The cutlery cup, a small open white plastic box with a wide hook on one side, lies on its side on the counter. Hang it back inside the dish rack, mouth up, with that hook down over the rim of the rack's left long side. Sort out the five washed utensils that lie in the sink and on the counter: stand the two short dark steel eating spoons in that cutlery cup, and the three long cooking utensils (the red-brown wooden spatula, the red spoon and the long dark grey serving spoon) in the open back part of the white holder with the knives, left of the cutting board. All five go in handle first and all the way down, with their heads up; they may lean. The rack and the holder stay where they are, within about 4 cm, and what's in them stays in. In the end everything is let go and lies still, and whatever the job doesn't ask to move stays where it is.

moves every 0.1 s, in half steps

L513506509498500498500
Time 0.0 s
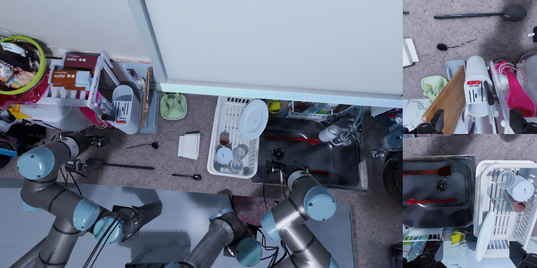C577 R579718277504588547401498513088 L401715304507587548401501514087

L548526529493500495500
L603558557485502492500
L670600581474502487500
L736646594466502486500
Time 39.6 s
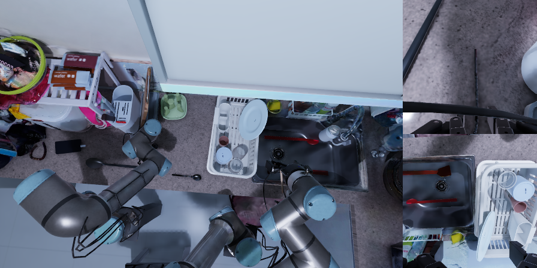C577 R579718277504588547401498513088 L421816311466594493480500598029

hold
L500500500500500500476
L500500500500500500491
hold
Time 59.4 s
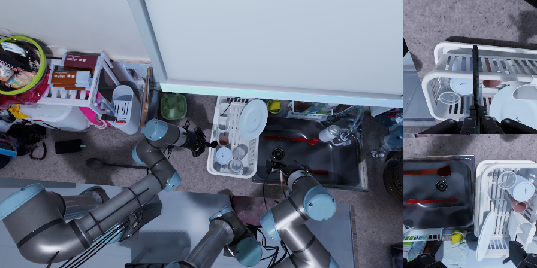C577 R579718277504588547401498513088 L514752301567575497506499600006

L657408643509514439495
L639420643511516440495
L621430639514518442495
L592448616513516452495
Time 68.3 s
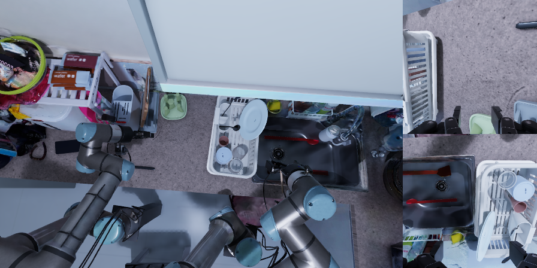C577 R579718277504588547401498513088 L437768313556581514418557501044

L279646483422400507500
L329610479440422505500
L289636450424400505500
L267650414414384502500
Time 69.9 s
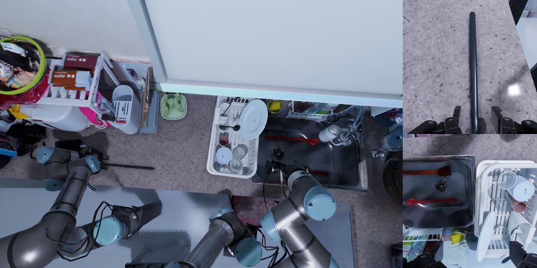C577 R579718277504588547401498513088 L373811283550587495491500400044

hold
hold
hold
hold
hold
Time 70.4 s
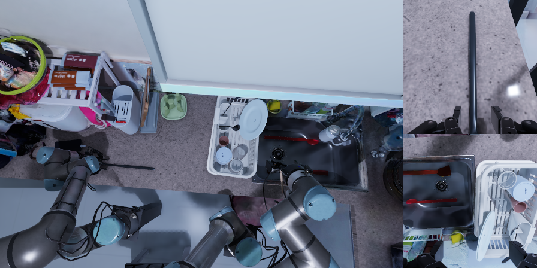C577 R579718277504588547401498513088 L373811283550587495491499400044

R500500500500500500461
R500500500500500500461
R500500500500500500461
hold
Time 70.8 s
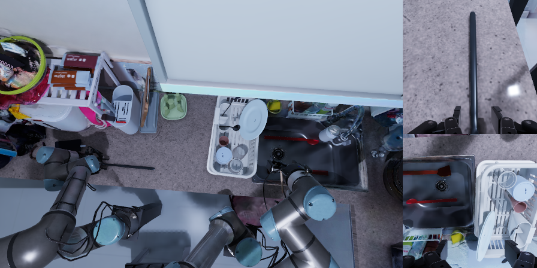C577 R579718277504588547401498513071 L373811283550587495491500400044

R500500500500500500471
R500500500500500500485
hold
hold
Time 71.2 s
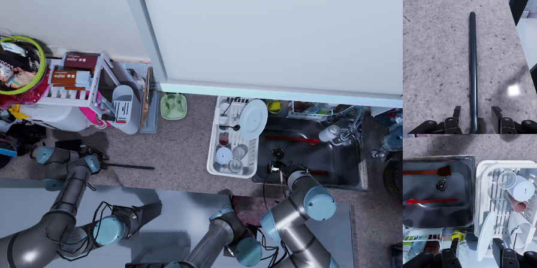C577 R579718277504588547401498513049 L373811283550587495491500400044

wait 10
R511508505498504502500
R540534518497512506500
R582574535491526511500
R628626550486542518500
R666682560481558524500
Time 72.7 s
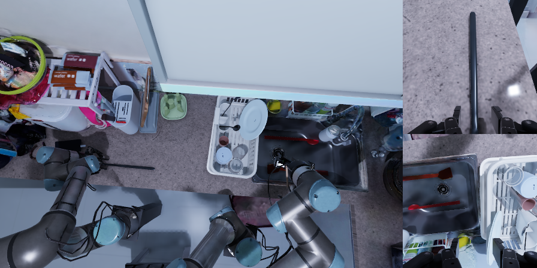C577 R587725281504590543403494522049 L373811283550587495491500400044

R638656547482550520500
R650696545480560522500
R653730537476568523500
R622692526482556518500
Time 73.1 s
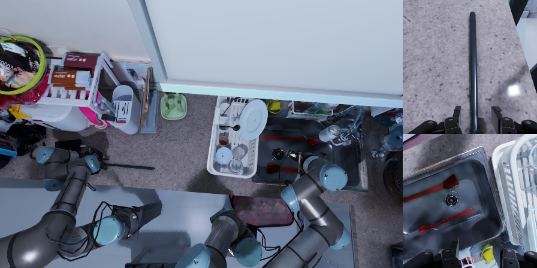C577 R604744286505593536410489543049 L373811283550587495491500400044

R623726516478564521500
R613748503478568519500
R586700498482554516500
R577714487481558514500
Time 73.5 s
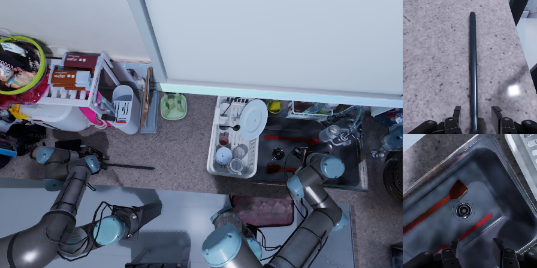C577 R619772289505596526426487566049 L373811283550587495491500400044

R562708477481556512500
R549696472483552510500
R535660474485542508500
R522610479491530505500
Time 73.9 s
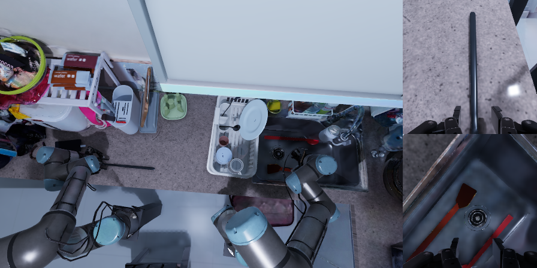C577 R626796286505598517443489581049 L373811283550587495491500400044

R513566486494518503500
R505534491496510502500
R504516496
R502508498
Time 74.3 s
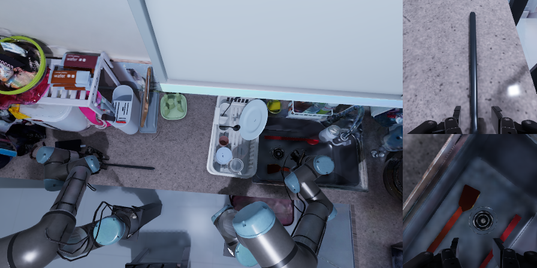C577 R627803285505599514449490586049 L373811283550587495491500400044

R500504498
hold
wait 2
R506512501500504500500
R519546506498514500500
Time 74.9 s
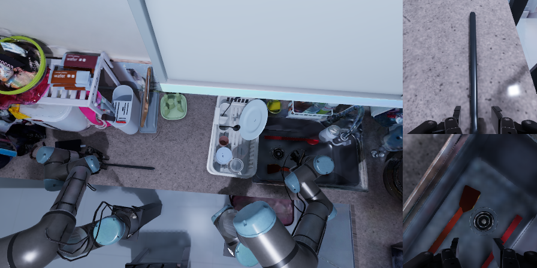C577 R627804285505599514450490586049 L373811283550587495491500400044

R536598512494530499500
R550656512492546497500
R556708512489562495500
R551748504489574493500
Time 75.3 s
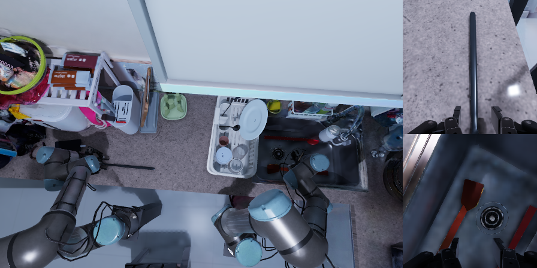C577 R632817286507599510462493592049 L373811283550587495491500400044

R534700500491560493500
R521708490491560493500
R508702481493558491500
R501694476493556491500
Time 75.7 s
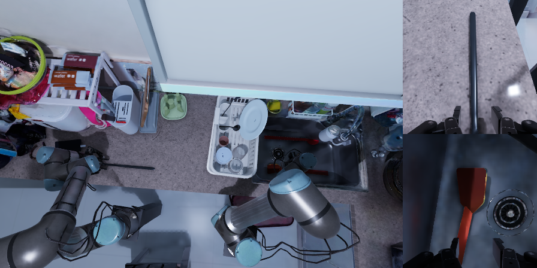C577 R636847285512599503492498600049 L373811283550587495491500400044

R495660476495546493500
R494610483497532494500
R495564491498518496500
R498532496500510498500
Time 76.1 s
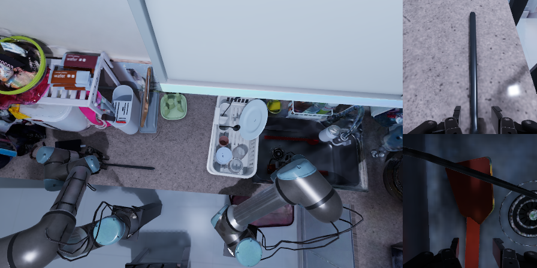C577 R636862282515599499507500600049 L373811283550587495491500400044

R498514500
R500506500
hold
hold
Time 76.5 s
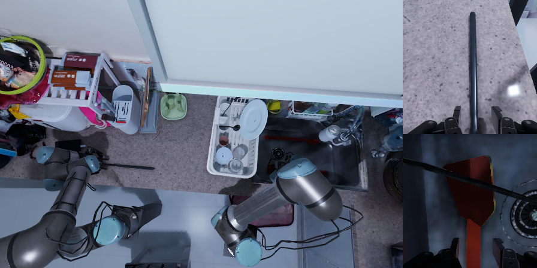C577 R636863282515599499509500600049 L373811283550587495491500400044

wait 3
R500502500
R498504500
R498506500
R498508500
R500508502
R500508502
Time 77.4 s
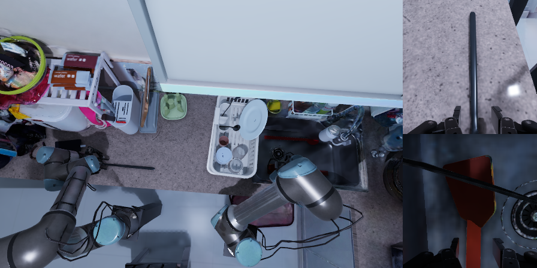C577 R636864282515599499509500600049 L373811283550587495491500400044

R500508502
R500508502
R500508502
R500508502
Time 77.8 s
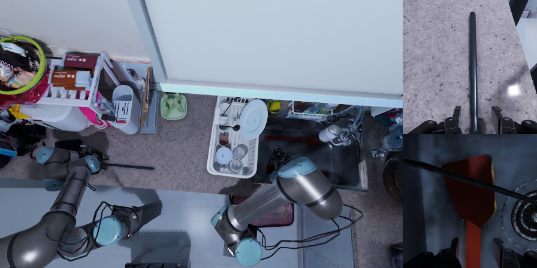C577 R636865282515599499509500600049 L373811283550587495491500400044

R500508500
R500508500
R500508500
R500508500
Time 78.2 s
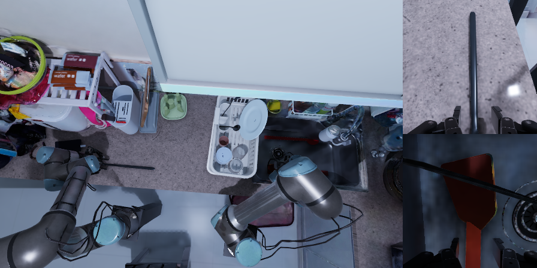C577 R636866282515599499509500600049 L373811283550587495491500400044

R500508502
R500508502
R500508502
R500508502
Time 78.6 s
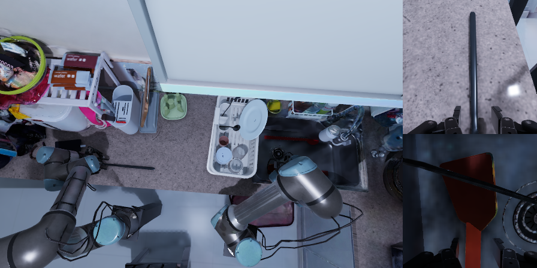C577 R636867282515599499509500600049 L373811283550587495491500400044

R500508500
R500508500
R500506500
R500504500
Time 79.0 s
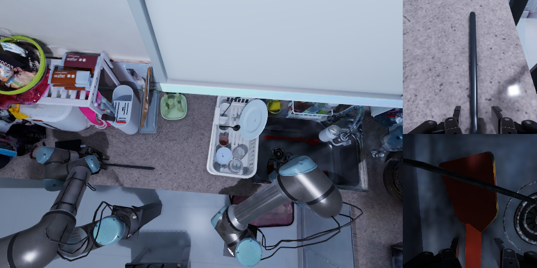C577 R636868282515599499509500600049 L373811283550587495491500400044

R500504500
hold
R500504500
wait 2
R500502500
R500502500
R500502500
R500502500
R500502500
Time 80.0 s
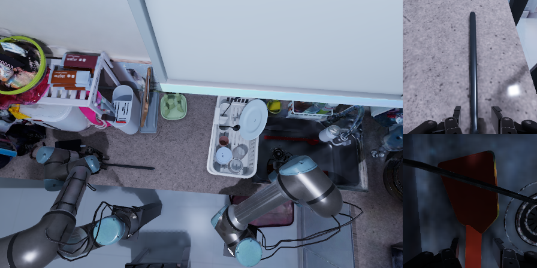C577 R636869282515599499509500600049 L373811283550587495491500400044

R500502500
R500504500
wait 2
R500500500
hold
R500498500
R500496498
R498494498
R498492498
R500492498
R498494498
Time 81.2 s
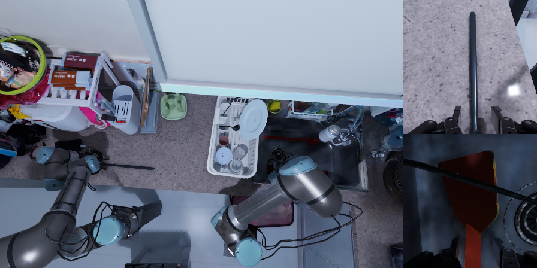C577 R636869282515599499509500600049 L373811283550587495491500400044

R498494498
R498494498
R498494498500500500460
R500496500500500500460
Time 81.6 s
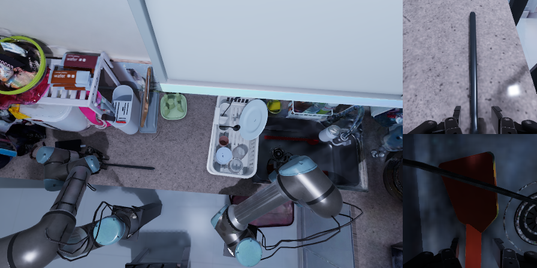C577 R636868282515599499509500600049 L373811283550587495491500400044

R500496500500500500460
hold
R500498500500500500461
R500500500500500500475
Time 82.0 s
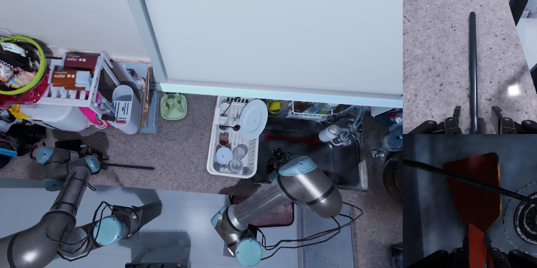C577 R636868282515599499509500600021 L373811283550587495491500400044

R500500500500500500479
R500500500500500500479
R500500500500500500479
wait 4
R491452495
R481404492
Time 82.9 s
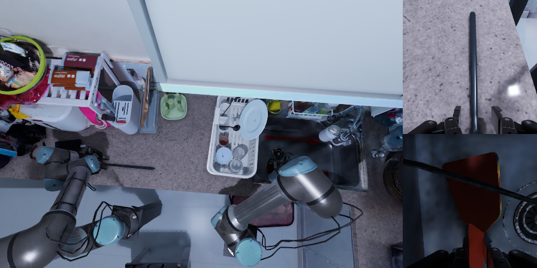C577 R636867282515599499509500600021 L373811283550587495491500400044

R475360489
R468330487
R466316488
R473356491
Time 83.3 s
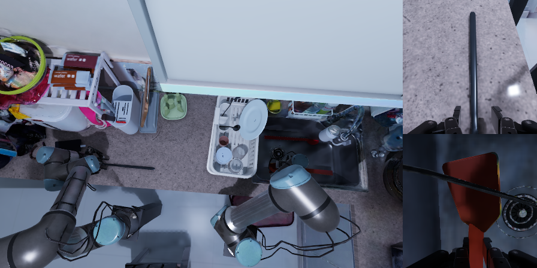C577 R632847281515599499509500600021 L373811283550587495491500400044

R473352491
R471348491
R469332491
R463318492
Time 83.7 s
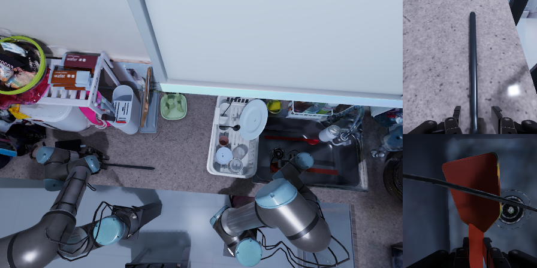C577 R629829280515599499509500600021 L373811283550587495491500400044

R469358495
R467354496
R460350499
R452336499
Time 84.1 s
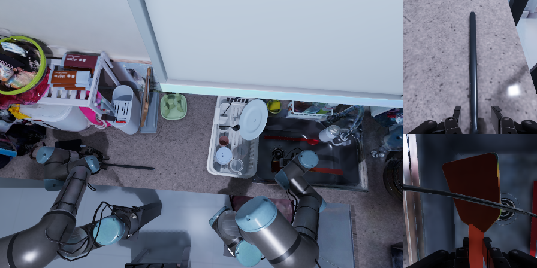C577 R625811280515599499509500600021 L373811283550587495491500400044

R438324501
R448362502
R440362503500502500490
R428362504
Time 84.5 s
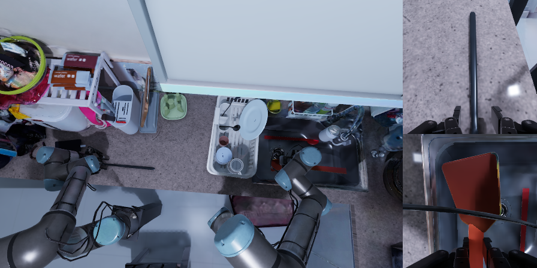C577 R619794280515599499509500600021 L373811283550587495491500400044

R414352506
R396346510
R416380508
R409380510
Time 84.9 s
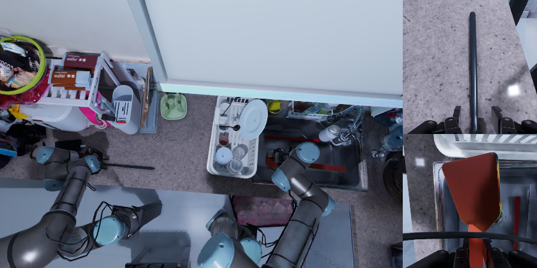C577 R608777281515599499510500600021 L373811283550587495491500400044

R401386511506506495490
R389382517513510490490
R379382520524520485490
R376384522536526482490
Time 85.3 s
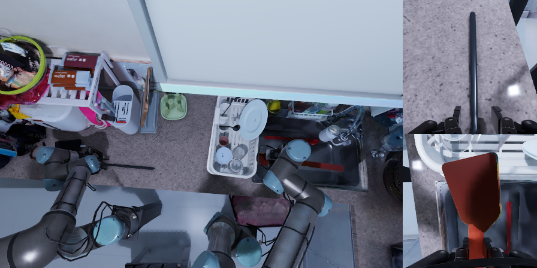C577 R596763282517598501513497599021 L373811283550587495491500400044

R370386525544532481490
R364388528551534484490
R359390530555534490490
R353390533558532493490
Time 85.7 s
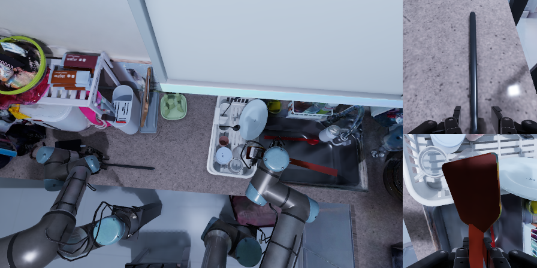C577 R580749286526595516525477594021 L373811283550587495491500400044

R386418525546524497490
R382418527546522501490
R377416532549522506490
R361408538552522512490
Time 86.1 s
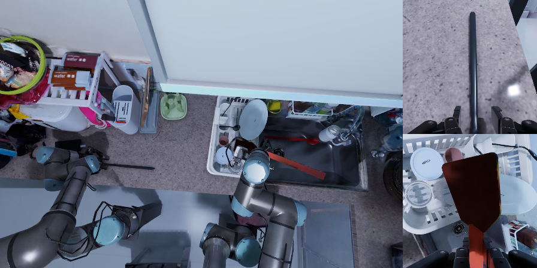C577 R563737290530589535535456583021 L373811283550587495491500400044

R348400543556522516490
R381420534544518513490
R378416538544516517490
R372414541545514521490
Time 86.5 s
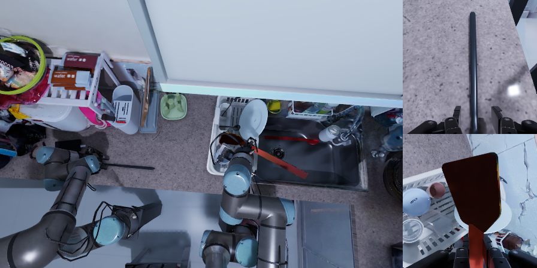C577 R547727295528582550544443569021 L373811283550587495491500400044

R359406548547514527490
R347400554548514531490
R380422542537510526490
R376420544535508528490
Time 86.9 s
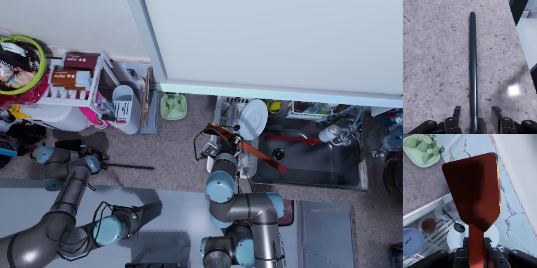C577 R532718300523575562554437556021 L373811283550587495491500400044

R373416549536508532490
R359408556538508536490
R388426545529506529490
R381420548530504533490
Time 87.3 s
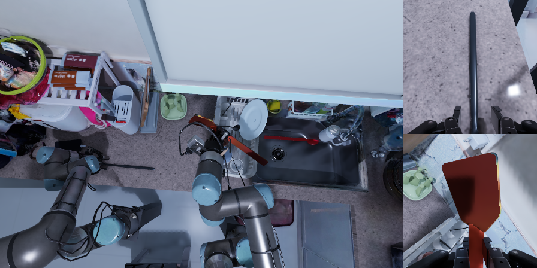C577 R517708305516568572563437545021 L373811283550587495491500400044

R375416552530504535490
R362406560531502541490
R353398567531502545490
R383420554524500535490
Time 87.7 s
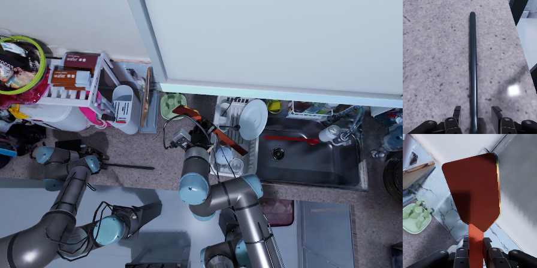C577 R500696313506559580574444536021 L373811283550587495491500400044

R382418556524500537490
R378416558523498540490
R367406567523498544490
R358398575522496548490
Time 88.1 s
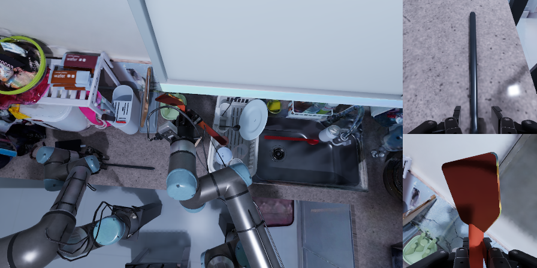C577 R485686320497551586583453531021 L373811283550587495491500400044

R388418559516496536490
R384416561514496539490
R382412564515496541490
R371404573515494545490
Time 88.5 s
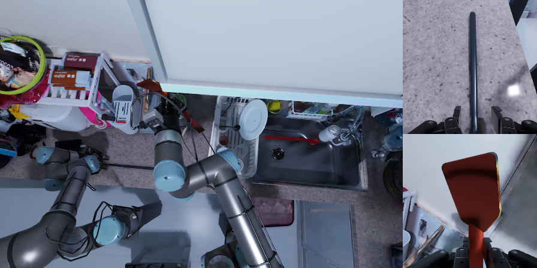C577 R473677327489545589588464530021 L373811283550587495491500400044

R362394580514492549490
R393418565510494537490
R391414567510492539490
R389410571508492539490
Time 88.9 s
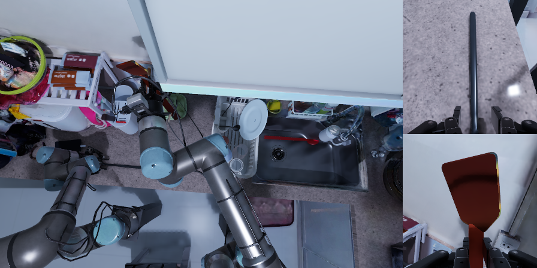C577 R458666335479537590593479531021 L373811283550587495491500400044

R378400578509490543490
R369392585507488547490
R399416568506490538490
R397414570504490538490
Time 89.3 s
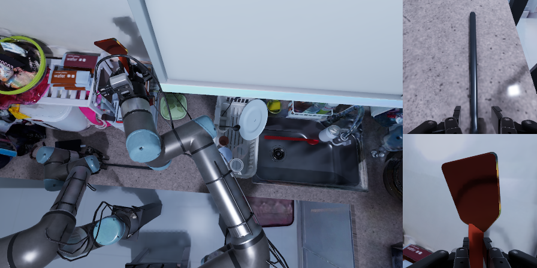C577 R444654345469529590594495534021 L373811283550587495491500400044

R427440551503494528490
R448458534502496518490
R468476520501498510490
R483488510
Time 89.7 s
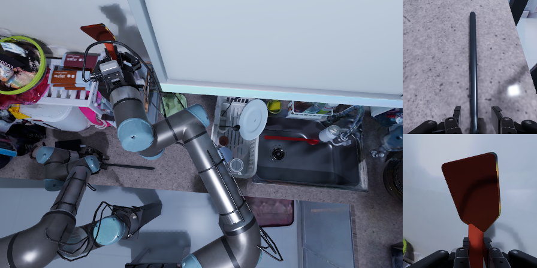C577 R436647350464525590593504536021 L373811283550587495491500400044

R491494505
R494498505
R498500502
hold
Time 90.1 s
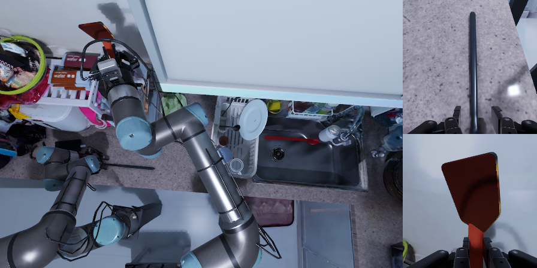C577 R435646351464524590593505536021 L373811283550587495491500400044

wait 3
R488518515
R452564552
R405628599500500502490
R361696637
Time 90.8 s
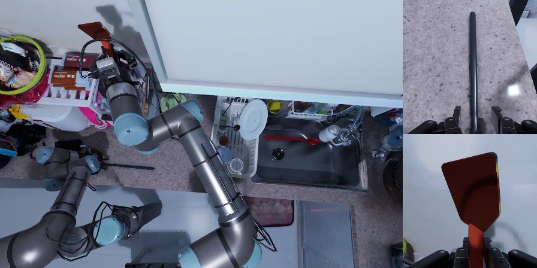C577 R431651355463524590593505537021 L373811283550587495491500400044

R378672616
R365708620
R401656584
R398672580500498502490
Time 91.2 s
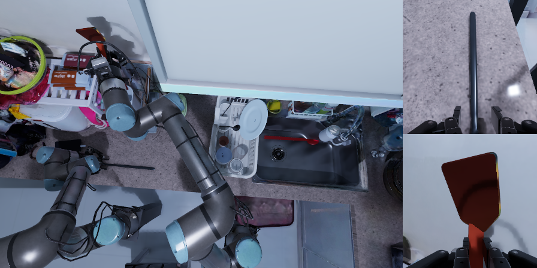C577 R414676371463524590593506537021 L373811283550587495491500400044

R414650562
R437612543
R459574527
R478540515
